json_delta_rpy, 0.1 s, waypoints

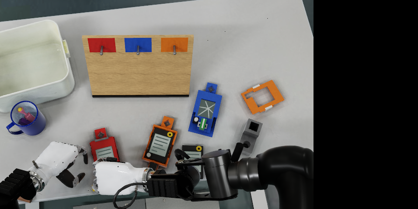R 294 105 38, -3 17 -99, -17 97 17, 35, tips -66 118 176, -73 173 192, -67 123 143, -86 121 132, -107 126 124. L 327 170 47, -18 -61 -77, 96 -27 -1, 24, tips 30 115 191, 33 175 200, 40 128 150, 61 130 141, 81 136 135. Camera 92 -1 1117, 35 -3 -94, -8 -100 0

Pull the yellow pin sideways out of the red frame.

{"right": {"position": {"x": 0.2, "y": 2.0, "z": -10.0}, "rotation": {"roll": 0.3, "pitch": 0.4, "yaw": -0.1}, "grip": 0.33, "thumb": {"thumb_x": 0.0, "thumb_y": -0.1, "thumb_z": 0.0}}, "left": {"position": {"x": -0.6, "y": -0.2, "z": -0.2}, "rotation": {"roll": -0.1, "pitch": -0.4, "yaw": -0.3}, "thumb": {"thumb_x": -0.1, "thumb_y": 0.6, "thumb_z": 0.0}, "index": {"index_x": 0.0, "index_y": -0.7, "index_z": 0.0}, "ring": {"ring_x": 0.0, "ring_y": 0.0, "ring_z": -0.1}}}
